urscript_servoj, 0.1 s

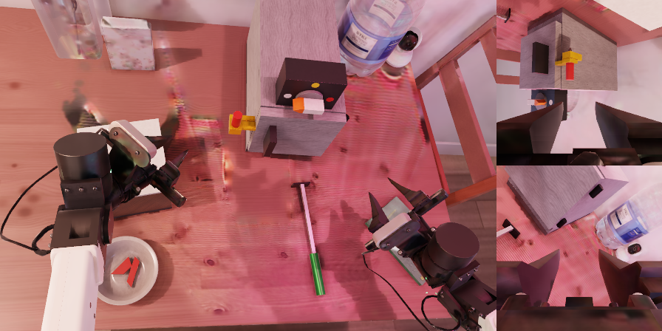R joints 22 76 34 20 10 -43, 382 -176 168, 91 20 -37, 41 -61 68, 44. L joints 4 90 68 -12 42 25, 439 214 232, 65 -63 -43, 70 72 -1, 36. Camera 147 201 847, 38 -16 -91, -6 -99 15
servoj([0.3851, 1.3224, 0.6002, 0.3566, 0.1697, -0.7546]) # right
rq_move(128) # right
servoj([0.0670, 1.5635, 1.1802, -0.2051, 0.7415, 0.4302]) # left
rq_move(151) # left

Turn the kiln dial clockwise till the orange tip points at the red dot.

servoj([0.4726, 1.3957, 0.6648, 0.4198, 0.3227, -0.8300]) # right
rq_move(124) # right
